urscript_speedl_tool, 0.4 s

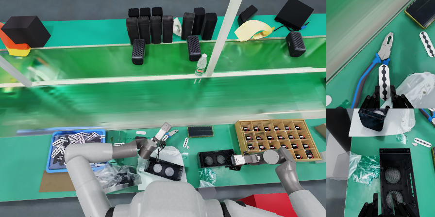R 362 1044 153, -58 81 -1, -7 -3 100, 25. L -1 1122 305, 32 87 38, 76 0 -65, 20. Camera 1177, 0 90 43, 100 0 0

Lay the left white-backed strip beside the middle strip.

speedl(in_tool([0.000, 0.000, 0.000, 0.00, 0.00, 0.00]), a=5) # right
rq_move(160) # right
speedl(in_tool([-0.061, -0.119, -0.039, -0.18, 0.00, 0.32]), a=5) # left
rq_move(206) # left
